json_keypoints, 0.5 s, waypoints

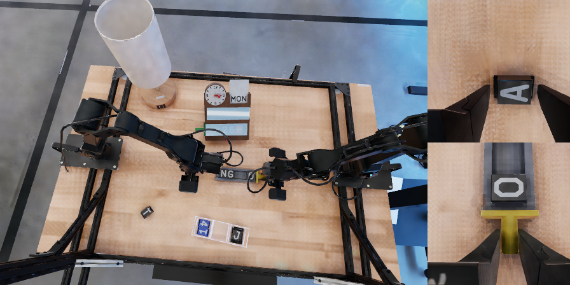R -44 -146 17, 0 50 -86, 100 -1 0, 14. L -43 119 20, 0 -1 -100, -100 2 0, 44. Camera -241 29 905, 34 2 -94, 7 -100 0
{"right": {"points": [-44.7, -206.2, 120.2, -61.1, -145.8, 16.5, -27.2, -146.0, 16.5]}, "left": {"points": [-42.9, 119.7, 140.4, -75.1, 119.7, 20.4, -10.8, 118.5, 20.4]}}

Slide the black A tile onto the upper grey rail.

{"right": {"points": [-44.7, -206.2, 120.3, -54.1, -145.7, 16.6, -34.1, -145.8, 16.6]}, "left": {"points": [-42.6, 120.6, 141.2, -52.6, 120.3, 21.2, -32.6, 119.9, 21.2]}}
